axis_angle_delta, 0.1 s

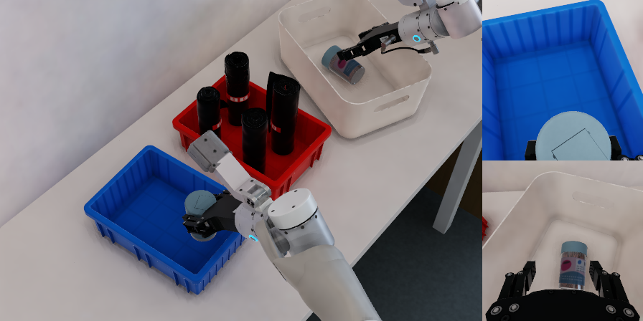R 702 -241 108, 72 3 -69, 1 -100 -4, 65. L 644 240 121, 76 -5 -65, -6 -100 1, 48. Camera 161 683 1048, 42 -47 -78, -74 -67 0

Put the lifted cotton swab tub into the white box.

right position: -2.3 1.5 3.2; rotation: 0.12 -0.87 0.48 6.3; gripper: 6.7
left position: -1.2 -1.9 3.0; rotation: -0.48 0.36 -0.80 3.1; gripper: 0.3
